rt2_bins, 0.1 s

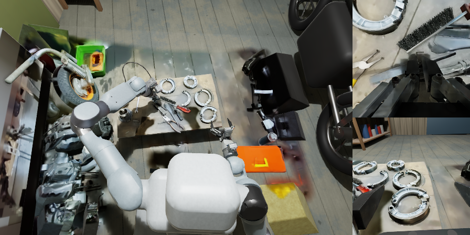R 422 -199 163, 96 16 -24, 17 -99 1, 101. L 595 193 65, 20 -32 -93, -83 -55 1, 8. Camera 39 56 1208, 34 1 -94, 4 -100 0

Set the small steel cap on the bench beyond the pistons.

0 128 128 128 128 128 128 0 128 128 128 128 128 128 255
